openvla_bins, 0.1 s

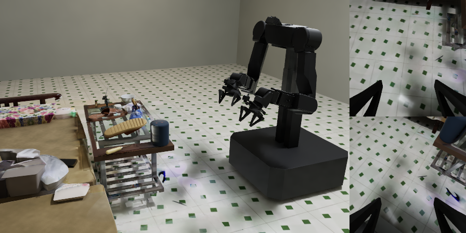R 296 -79 1951, -42 87 -26, -79 -21 58, 79. L 358 26 1699, -57 82 -2, -48 -30 82, 79. Base. Camera 794, 0 -94 -34

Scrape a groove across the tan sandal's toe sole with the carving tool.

128 128 128 128 128 128 205 128 128 128 128 128 128 203 131 126 128
